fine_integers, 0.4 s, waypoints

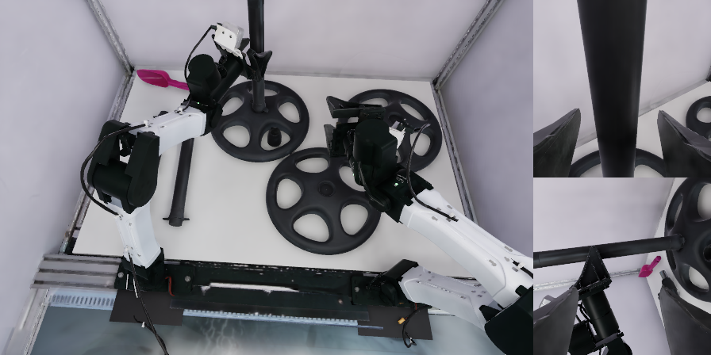R 341 -119 284, 97 10 -23, -22 -9 -97, 75. L 540 71 300, 80 -54 25, -55 -83 -2, 71. Camera -107 9 825, 46 2 -89, 6 -100 0
34147,-11869,28405,-14859,12546,-10709,7537,53980,7064,29984,16092,-5058,21008,7143

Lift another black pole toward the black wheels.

34150,-11865,28427,-14859,12545,-10709,7586,52843,7882,28436,16827,-5112,20442,7222
